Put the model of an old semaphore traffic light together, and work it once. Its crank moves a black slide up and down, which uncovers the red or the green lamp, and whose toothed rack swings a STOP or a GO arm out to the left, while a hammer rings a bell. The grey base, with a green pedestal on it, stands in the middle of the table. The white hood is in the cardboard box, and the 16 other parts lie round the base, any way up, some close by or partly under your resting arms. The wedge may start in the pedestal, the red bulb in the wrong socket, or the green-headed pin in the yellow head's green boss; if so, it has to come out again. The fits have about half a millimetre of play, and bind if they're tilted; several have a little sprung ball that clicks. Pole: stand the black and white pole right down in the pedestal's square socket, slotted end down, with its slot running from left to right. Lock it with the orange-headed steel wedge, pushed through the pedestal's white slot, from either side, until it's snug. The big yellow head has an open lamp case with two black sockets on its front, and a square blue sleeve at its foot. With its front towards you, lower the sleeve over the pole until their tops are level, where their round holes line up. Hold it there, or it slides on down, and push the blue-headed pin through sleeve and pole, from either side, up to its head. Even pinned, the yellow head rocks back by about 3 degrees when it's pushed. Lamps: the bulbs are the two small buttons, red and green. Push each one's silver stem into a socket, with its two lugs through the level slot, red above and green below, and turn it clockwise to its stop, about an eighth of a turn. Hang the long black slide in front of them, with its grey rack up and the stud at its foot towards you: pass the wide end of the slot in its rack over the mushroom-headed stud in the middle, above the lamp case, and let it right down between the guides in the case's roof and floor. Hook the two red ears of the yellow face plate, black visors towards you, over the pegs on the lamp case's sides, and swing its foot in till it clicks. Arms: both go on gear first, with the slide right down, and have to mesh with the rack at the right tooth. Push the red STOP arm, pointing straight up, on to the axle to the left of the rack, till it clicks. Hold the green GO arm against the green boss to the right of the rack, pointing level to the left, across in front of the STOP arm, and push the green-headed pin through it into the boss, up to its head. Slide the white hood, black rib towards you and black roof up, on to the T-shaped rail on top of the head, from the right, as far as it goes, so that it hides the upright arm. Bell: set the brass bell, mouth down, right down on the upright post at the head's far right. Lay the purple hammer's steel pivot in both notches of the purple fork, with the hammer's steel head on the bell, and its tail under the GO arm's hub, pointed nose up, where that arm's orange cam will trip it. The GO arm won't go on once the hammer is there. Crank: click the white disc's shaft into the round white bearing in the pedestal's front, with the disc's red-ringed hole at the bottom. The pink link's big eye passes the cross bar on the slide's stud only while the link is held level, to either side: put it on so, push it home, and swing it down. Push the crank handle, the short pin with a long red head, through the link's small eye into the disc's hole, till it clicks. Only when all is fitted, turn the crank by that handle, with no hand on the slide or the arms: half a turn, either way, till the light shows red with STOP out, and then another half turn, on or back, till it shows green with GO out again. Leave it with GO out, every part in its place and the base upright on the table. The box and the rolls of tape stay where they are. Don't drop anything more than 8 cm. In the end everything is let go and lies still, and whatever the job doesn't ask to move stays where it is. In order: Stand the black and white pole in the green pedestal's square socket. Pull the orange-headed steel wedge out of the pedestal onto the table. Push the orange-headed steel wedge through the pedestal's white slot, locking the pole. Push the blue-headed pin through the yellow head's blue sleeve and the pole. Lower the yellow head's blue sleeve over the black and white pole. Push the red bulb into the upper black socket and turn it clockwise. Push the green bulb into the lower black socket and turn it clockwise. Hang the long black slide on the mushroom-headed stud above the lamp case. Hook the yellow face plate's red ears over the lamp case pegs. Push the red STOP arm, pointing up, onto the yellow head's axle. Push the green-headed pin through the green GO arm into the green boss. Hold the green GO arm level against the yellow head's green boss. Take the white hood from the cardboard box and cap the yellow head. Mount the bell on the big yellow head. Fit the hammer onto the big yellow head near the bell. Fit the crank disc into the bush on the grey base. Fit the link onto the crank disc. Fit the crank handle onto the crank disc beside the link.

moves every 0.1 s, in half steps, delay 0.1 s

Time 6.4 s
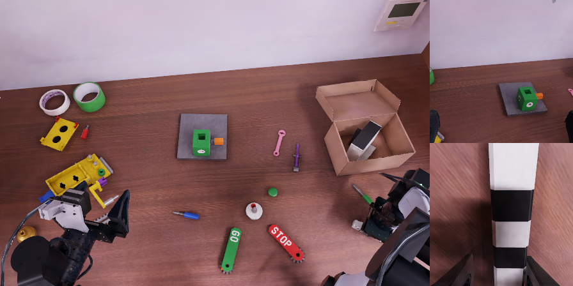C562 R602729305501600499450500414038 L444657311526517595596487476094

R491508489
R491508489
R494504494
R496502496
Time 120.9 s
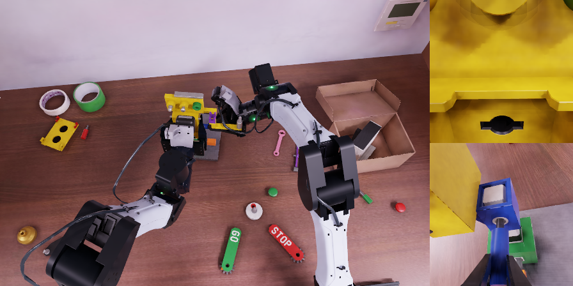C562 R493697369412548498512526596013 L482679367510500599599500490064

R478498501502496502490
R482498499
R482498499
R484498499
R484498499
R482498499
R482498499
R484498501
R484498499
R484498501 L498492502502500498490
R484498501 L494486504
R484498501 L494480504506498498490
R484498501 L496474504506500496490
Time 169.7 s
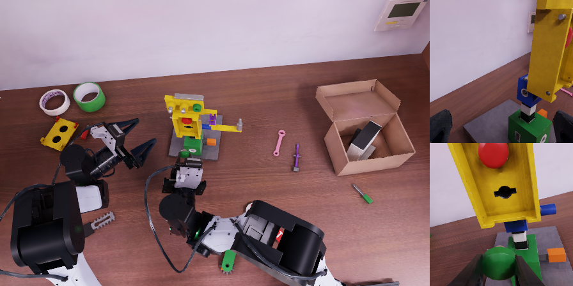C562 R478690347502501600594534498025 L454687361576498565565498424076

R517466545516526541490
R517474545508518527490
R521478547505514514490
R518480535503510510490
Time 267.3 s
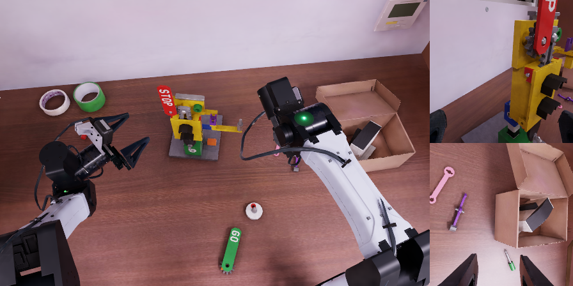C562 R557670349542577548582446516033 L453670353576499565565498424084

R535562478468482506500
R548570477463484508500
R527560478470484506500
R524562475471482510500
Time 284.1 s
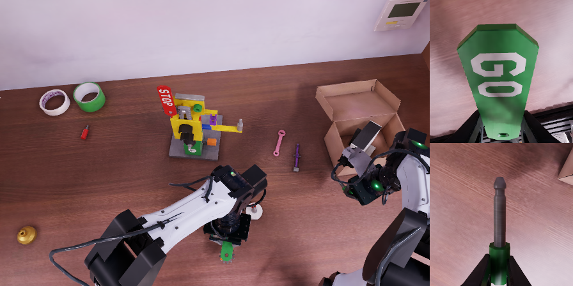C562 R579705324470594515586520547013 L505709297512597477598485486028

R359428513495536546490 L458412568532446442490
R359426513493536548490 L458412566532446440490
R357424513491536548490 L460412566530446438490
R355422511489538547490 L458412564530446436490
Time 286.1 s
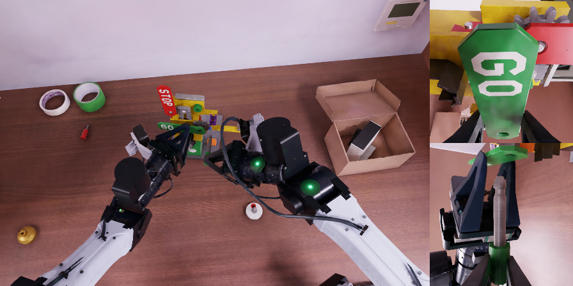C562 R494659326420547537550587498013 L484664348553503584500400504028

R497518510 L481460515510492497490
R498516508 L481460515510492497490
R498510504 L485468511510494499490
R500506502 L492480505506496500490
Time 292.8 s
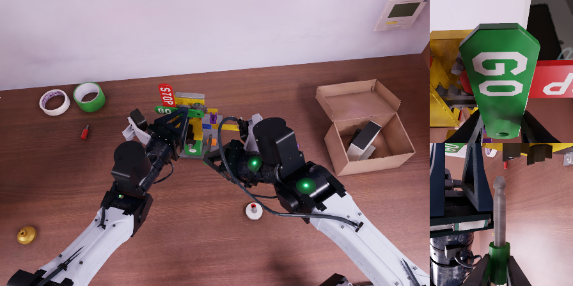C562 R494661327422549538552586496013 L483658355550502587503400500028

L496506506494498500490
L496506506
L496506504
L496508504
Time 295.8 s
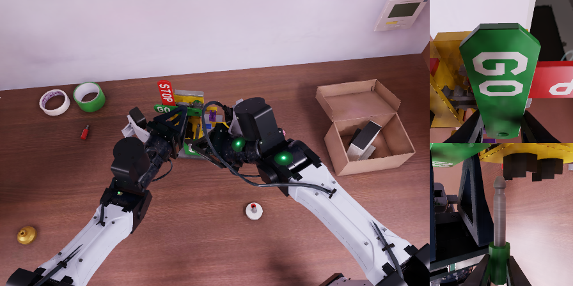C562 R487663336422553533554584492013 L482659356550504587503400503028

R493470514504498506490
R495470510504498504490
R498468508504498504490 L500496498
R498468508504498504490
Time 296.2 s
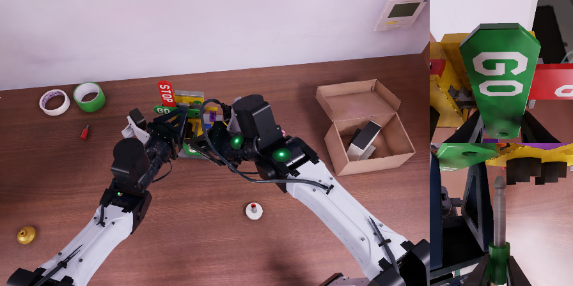C562 R486663337422553533553584492013 L482659356550505587503400504028

R498470506504498504490
R498472506504498504490
R498478504
R500488502
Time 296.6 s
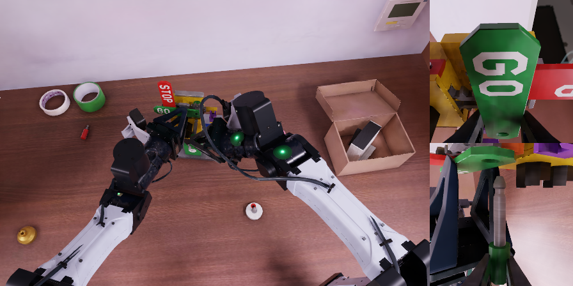C562 R486660338421551533552585494013 L482659356550505587503400504028

hold
hold
hold
hold
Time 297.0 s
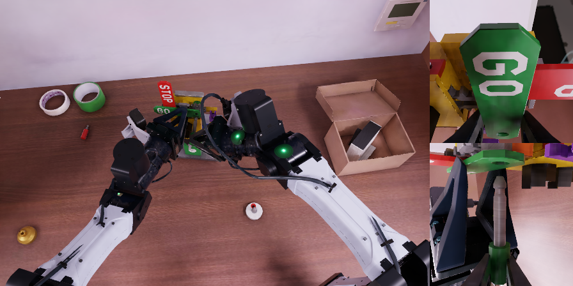C562 R486659338420551533552585494013 L482659356550505587503400503028

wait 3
R500500502
R498500504
R498500506 L498498500
R498500506
R500500504
hold
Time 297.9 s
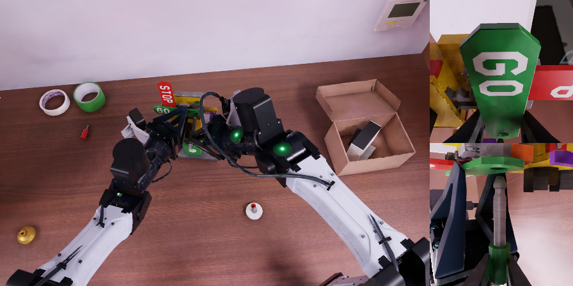C562 R486659339420551533552585494013 L482659356550504587503400503028

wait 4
R500500500500498500490
R500502502502496500490
R500500506
R500500508
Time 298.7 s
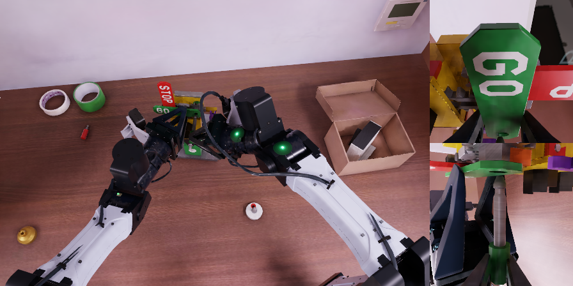C562 R486660339420551532552585495013 L482659356550504587503400503028

R500500506
R500500504
hold
hold
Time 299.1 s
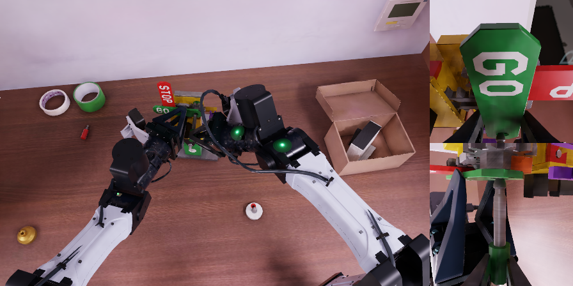C562 R486659340420550532552585496013 L482659356550504587503400503028

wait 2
R498502498
R494502494
R495502490
R495502488
R497502486
R499502482
R499502480
R499502478
R499502478
R499502476
R499502476
R499502476
R499502478
R499502478
R499500484
R500500492
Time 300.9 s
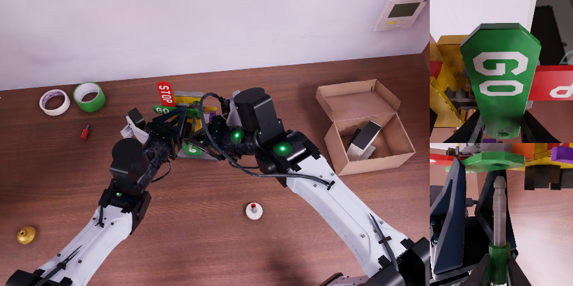C562 R485659338419550532552585496013 L482659356550504587503400503028

R500502498
hold
hold
hold
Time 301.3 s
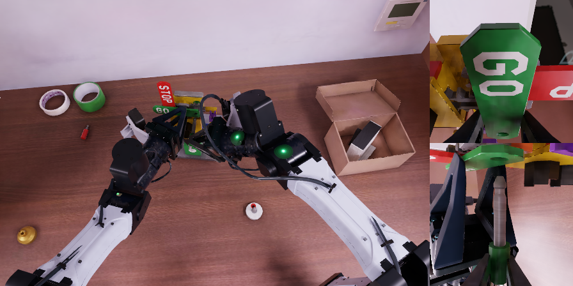C562 R486659337420550532552585496013 L482659356550504587503400503028

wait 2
R502500504
R503498510500502500490
R503498514
R503498516
R503498516
R503498516
R501498514
R501498514
R501498514
R501498512
R501498510
R502496506
R502498504
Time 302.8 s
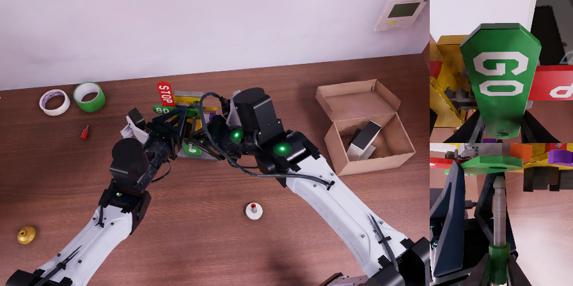C562 R485659339420550533552585495013 L482659356550504587503400503028

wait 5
R500502500500498500490
hold
hold
hold
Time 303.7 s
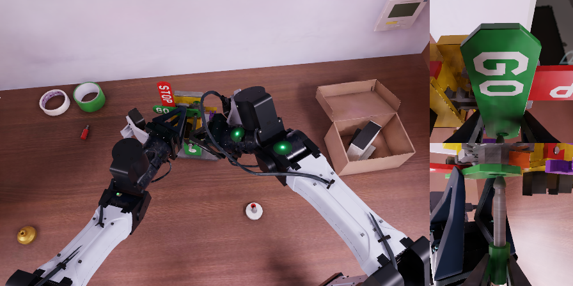C562 R486660340420551533552585495013 L482659356550504587503400503028

R498498498
R498498498
R498498498
hold
hold
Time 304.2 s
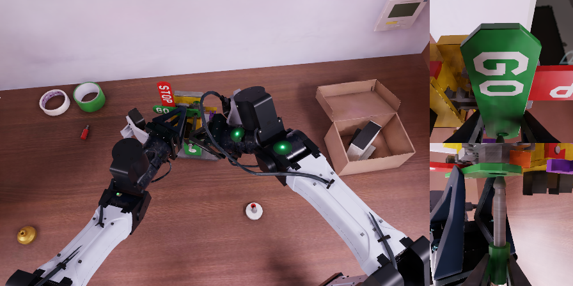C562 R486659339420550533552585495013 L482659356550504587503400503028

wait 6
R500500502
R500500504
R500500506
R502500506
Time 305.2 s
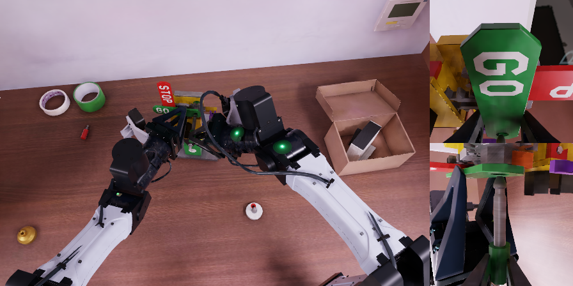C562 R486659340420550532552585495013 L482659356550504587503400503028

R502500506
R502498504
hold
hold
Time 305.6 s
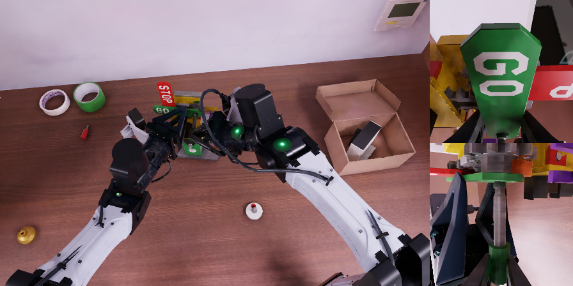C562 R486659341420550532552585495013 L482659356550504587503400503028

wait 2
R500500504
R500500508
R499500512
R499500514498502500490
R499500514
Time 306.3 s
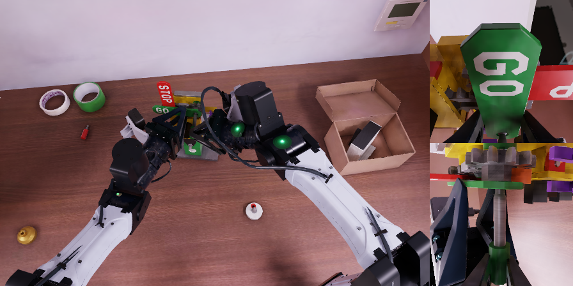C562 R486659342420551533552585495013 L481659356549504587503400503028

R501500514
R501500512
R501500514
R499500514
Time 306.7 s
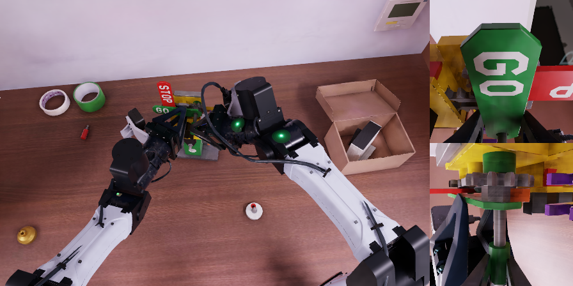C562 R486659345420551533552585494013 L481659356549504587503400503028

R499500510
R500500506
R500500504
hold
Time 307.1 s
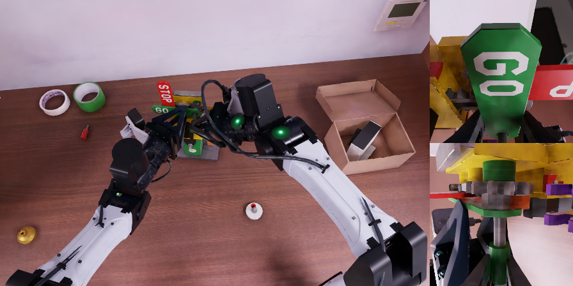C562 R486659346420551532552585494013 L481659356549504587503400503028

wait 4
R500500506
R499502510
R499502510
R501502512
R501502510
R503502510
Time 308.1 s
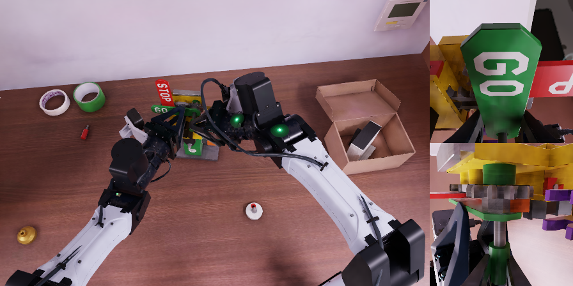C562 R486659346419550531551586494013 L480659357548504588503400503028

R504502508
R504504508
R505502514
R505502518
R505502524
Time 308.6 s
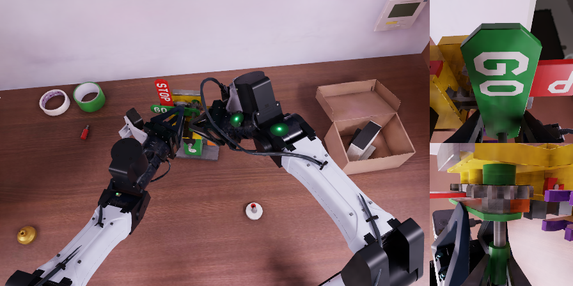C562 R485659347419550530551586494013 L480658357547504588503400503028

R506502528 L504500498
R506502528 L504502498
R508502533502506500490 L504502498
R510502539502508498490 L504502498
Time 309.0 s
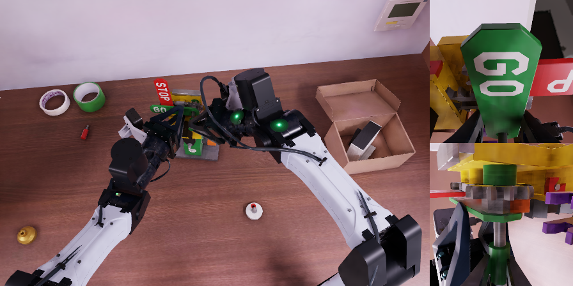C562 R485658347418550527551586493013 L480658357547504588503400503028

R510502539504508498490 L504502498
R510504541506510496490 L506502496
R513504545506512496490 L506502496
R513504543508514496490 L506502496
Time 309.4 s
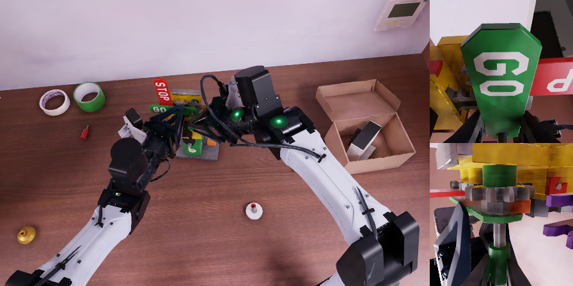C562 R485658347417551525550586493013 L480658357547504588502400503028

R513504543508514496490 L506502496
R513504543508514496490 L506502496
R513504543508514496490 L506502496
R513504543508514496490 L506502496
R513504543508514496490 L506502496
R513504543508514496490 L506502496
R513504543508514495490 L506502496
R513504543508514495490 L504500496
R513504543508514496490 L502498496500500500490
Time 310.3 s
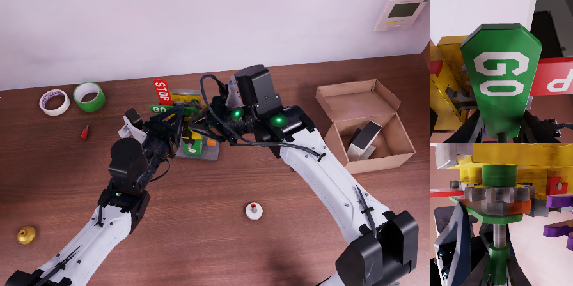C562 R485658347417551524550586493013 L480658357547504588502400503028

R513504543508516496490 L502498496
R513504543508516496490 L502498496
R513506543508516496490 L502498496
R513504543508516496490 L502498496
R513506543508516496490 L502498496
R513504543508516496490 L502498496
R513506543508516496490 L502498496
R513506543508516496490 L502498496
R510506539508514496490 L502498496
R504506534508514496490 L502498496
R504506530508514496490 L502498496
R502506528506514496490 L502498496
R501506524506514498490 L502498496
R497504520506514498490 L502498496
R497506516506514498490 L502498496
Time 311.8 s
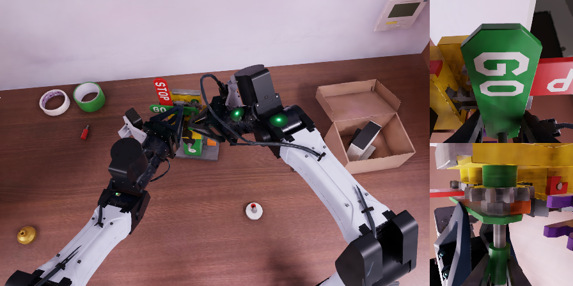C562 R485658347417550524550586492013 L480658357547504588502400503028

R495506514506514498490 L504498496
R501506518506514496490 L504498496
R505504514504512498490 L504498498
R504502508502508498490
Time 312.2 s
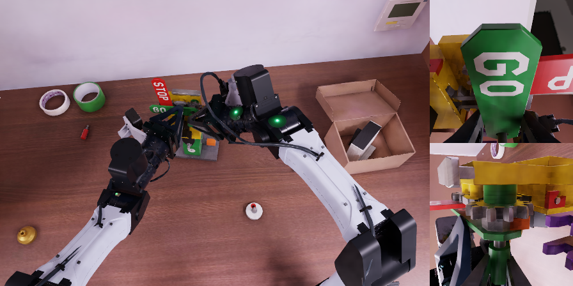C562 R485659349418550528550586492013 L480658357547504588502400503028

R502502504502508498490
R500502504502508498490
R500502504502508498490
R502502504502508498490
R502502504502508498490
R504504504502508498490
R504502504502508498490
R506502504500508498490 L504498498
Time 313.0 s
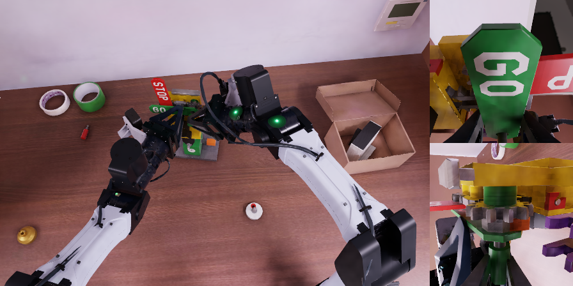C562 R484659349418549529549587492013 L480658357546504588502400503028

R506504504500508498490 L496498500500498500490
R506502504500508498490 L488496503500496500490
R506502504500508498490 L484496505502494500490
R506504504500508498490 L478494507502490500490
R506504504500508498490 L478494507502490500490
R506502504500508498490 L478496507502492500490
R506504504500508498490 L478496507502492500490
R506504504500508498490 L480496507502492500490
R506504504500508498490 L480496507500492500490
R506502504500508498490 L484496505500494500490
R506504504500508496490 L492496502500496500490
R506504504500508496490 L498496500
R506502504502508498490 L500498500500500500490
R506502504502508498490 L504498498500502500490
R506504504500508496490
R506504504500508496490
R506502506502508496490
R506502504502508496490
R506502504500508496490
R506504504500508496490
R506502506502508496490
R506502504502508496490
R505502508500508498490
R505502510500508498490
R503502514502508498490
R501502516502508498490
R501502520500508498490
R500500526500510498490
R502500528500510498490
R502500530500510498490
R502500530502510498490
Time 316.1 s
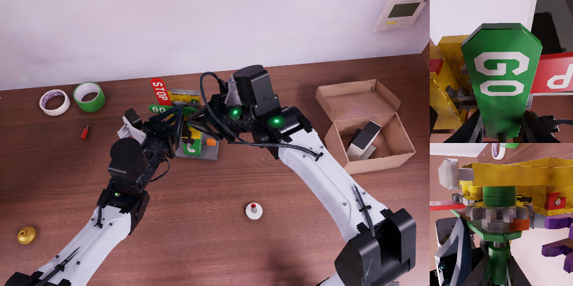C562 R484658349418549528549587492013 L479658357546504589503400503028

R502500530502510498490
R502502530502510498490
R502502530502510498490
R502500530502510498490
R502502530502510498490
R502500530502510498490
R502502530502510498490
R499502524502508498490
R497502520502508500490
R497502520502508500490
R495502518500508500490
R499502522502508498490
R504502528502510498490
R506502532502510498490
R506502534502512498490
R508502539502512498490
R508502539502512498490
R508502539502512498490
R508502537502512498490 L504498498
R508502537502512498490 L504498498
R508502537502512498490
R508502537502512498490 L504498498
R508502537502512498490 L504498498
R508502537502514498490 L504498498
R504502532502512498490 L504498498
R500502526502510498490 L504498498
R501502522502508498490 L504498498
R499502520502506500490 L504498498
R501502522502506500490
R504502526502508500490 L504498498
R506502530502508498490 L504498498
R508502537502510498490 L504498498
R508502537502510498490 L504498498
R512502541504512498490 L504498498
R513504545504514496490 L504498498
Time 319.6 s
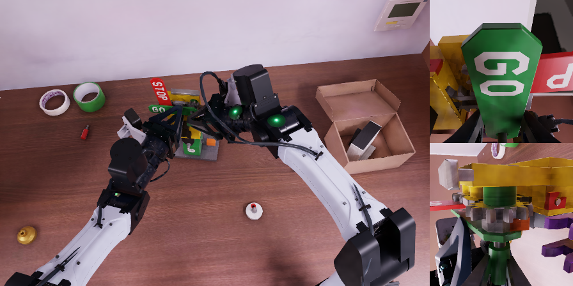C562 R484658349418549528549587492013 L479658357546504589503400503028

R513504545504514496490 L504498498
R513504543504514496490 L504498498
R513504545504514496490 L504498498
R513504545504514496490 L504498498
R513504543504514496490 L504500498
R513502543504514496490 L504500498
R513504543504514496490 L504498498
R513504545504514496490 L504498498
R510502539504512496490 L504498498
R508504535504512496490 L504498498
R506502528504510498490 L504498498
R505504522502508498490 L504500498
R503502516502506498490 L504498498
R501502510 L504498498
R501502510502504498490 L504498498
R500502504 L504498498
R500502498500502500490 L504498498
R500502498 L504498498
R500502496 L504498498
R498502492500500500490 L504498498
R498502494 L504500498
R500502494 L504498498
R500502494 L504498498
R502502494 L504498498
R502502496 L504498498
R500502496
R500502494
R500502494 L504498498
R504502498 L500498500500502500514
R508502498 L498498500500500500513
R506502498 L496498502500500500511
R504502492 L492506507
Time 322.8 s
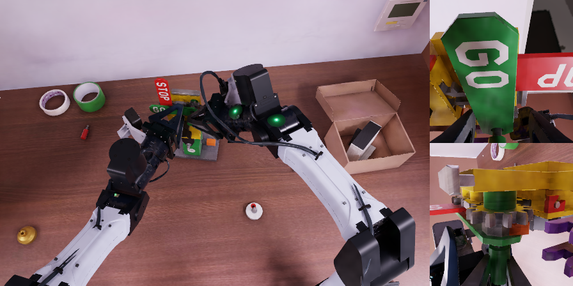C562 R484659350418550529550586492013 L480657356548503588503400502040

R504500492 L491510509
R505502490 L489510509498494500500
R505502490 L488510505498494500500
R504502492 L484510501498494500500
R505500490 L479510487498494500500
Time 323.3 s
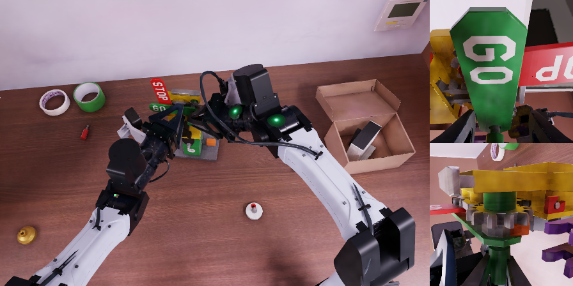C562 R484659350418550529550586492013 L480657356548503588503400502040

R505500490 L476510474
R505500490 L472512466
R504500492 L472522472494496502500
R506500492 L473534480490496501500
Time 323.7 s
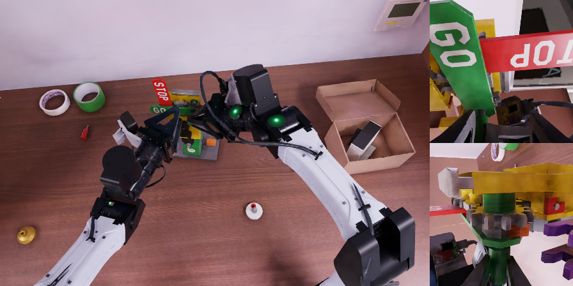C562 R485659350418549529549587492013 L478653350548500588502400499040

R504500492 L477536485490496501500
R502500494 L479534487492496502500
R500500496 L479532489492494502500
L479534489492494502500
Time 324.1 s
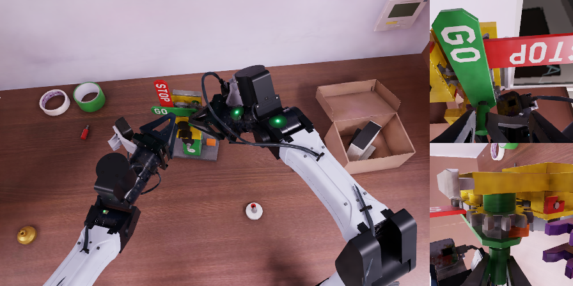C562 R485659350418549529549587492013 L477653347549500587502400499040

L479534489492494502500
L480534493492494502500
L482534499490494501500
L484534503490494501500
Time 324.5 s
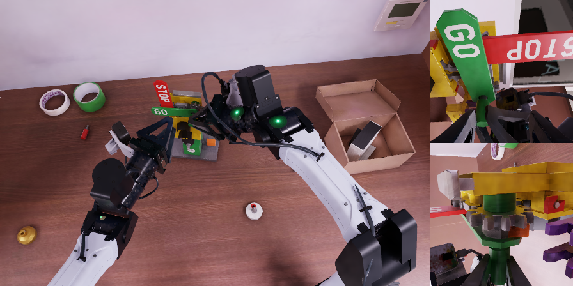C562 R485659349418549529549587492013 L476653345548500588502400499040

L486534505492494502500
L486532505492496502500
L486532505492496502500
L490526505494496502500
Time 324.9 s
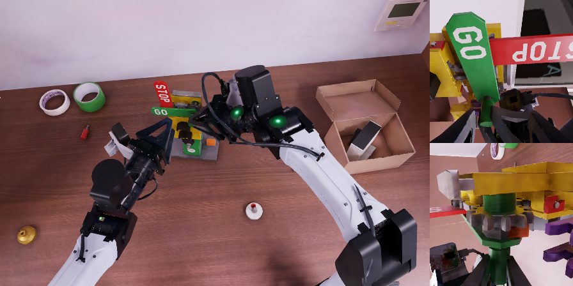C562 R485659349418550529549587492013 L474655345547502588502400501040

L496520504494498502500
L498514504
L498512504
L498508504
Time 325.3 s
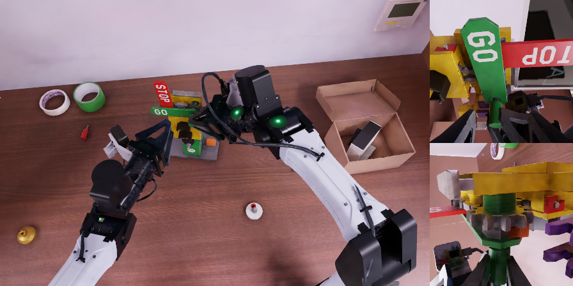C562 R485659349418550529549587492013 L474656345547503588503400502040

L498508504
L498504502
hold
hold
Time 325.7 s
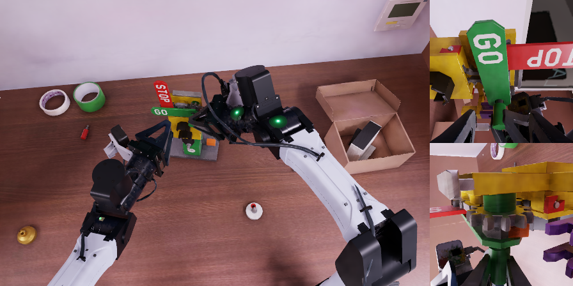C562 R485659349418550529549587492013 L474657346547505588503400504040

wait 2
R500498502
R500498506
R501500510
R501498516500498500490
R501500518
R497498522
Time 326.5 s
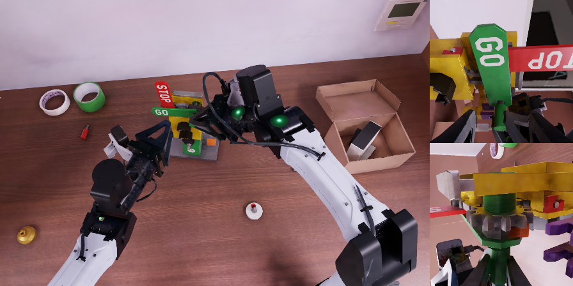C562 R486659349418550528550586492013 L474658346547505588503400504040

R494498526
R496500528
R496500526
R495500524
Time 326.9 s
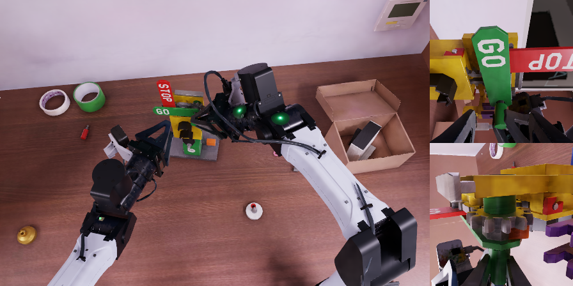C562 R487659350418550527550586492013 L474658346547505588503400504040

R493500522
R493500522
R493500522
R493500522
R495500516
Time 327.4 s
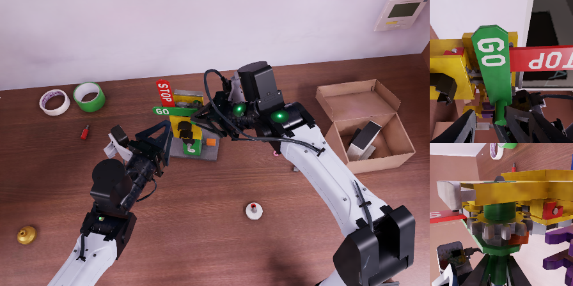C562 R486659351417550527549587492013 L474658346547505588503400504040

R497502510
R499502510
R500502508
R500502508
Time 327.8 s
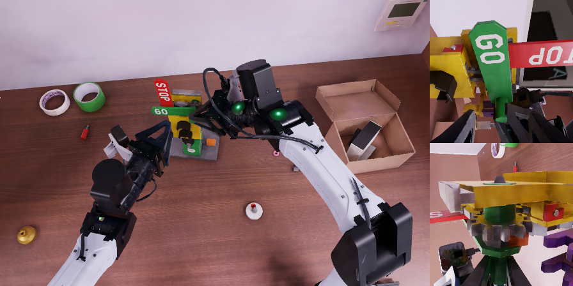C562 R486659352417549526549587492013 L474658346547505588503400504040

R500502508
R498502504502502498514
R494502500500500500513
R494502498500500500510
R494502494
R495502492
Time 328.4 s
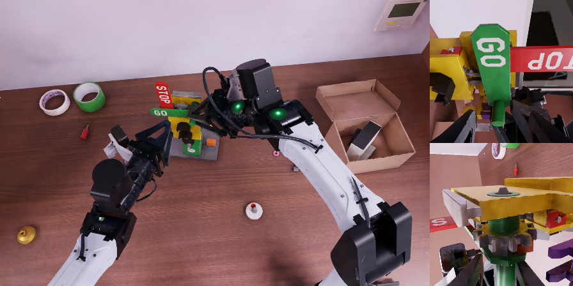C562 R485658352417549527549587492025 L474658346547505588503400504040

R494504494
R502500494
R508498495
R519492491
R529486488
R539476482
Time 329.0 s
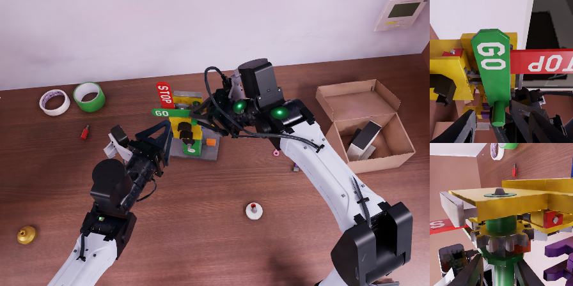C562 R487659352417550526549586491025 L474658346547505588503400504040

R546464477
R566450476506506496522
R580440475508508495522
R598440474509514487511
